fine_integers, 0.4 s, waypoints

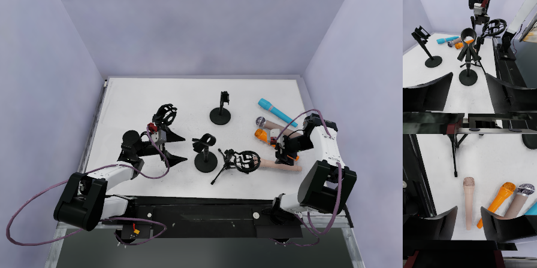R 227 -311 128, 11 59 -80, 99 -14 3, 59. L 229 80 185, 15 -99 0, -99 -15 4, 84. Camera -156 9 966, 50 0 -87, 0 -100 0
22747,-31150,12761,-19966,-17590,-6918,5921,22891,8039,18506,13402,-11063,12914,8369

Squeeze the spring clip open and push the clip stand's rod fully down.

done
